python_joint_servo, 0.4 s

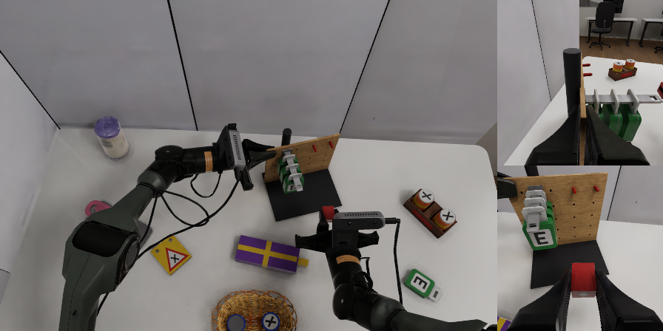R joints 37 103 -36 48 -42 -24, 384 -145 132, 88 8 -48, 10 -99 2, 24. L joints -15 143 -106 83 -59 -59, 520 -13 161, 28 -94 -20, -96 -29 0, 5. Camera 76 8 942, 46 3 -89, 5 -100 -1
right.servo_j([0.638, 1.796, -0.623, 0.839, -0.733, -0.418])
right.gripper.move(0.024)
left.servo_j([-0.259, 2.494, -1.847, 1.452, -1.028, -1.028])
left.gripper.move(0.005)

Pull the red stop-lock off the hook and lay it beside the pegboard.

right.servo_j([0.405, 2.044, -0.651, 0.768, -0.900, -0.200])
right.gripper.move(0.000)
left.gripper.move(0.000)
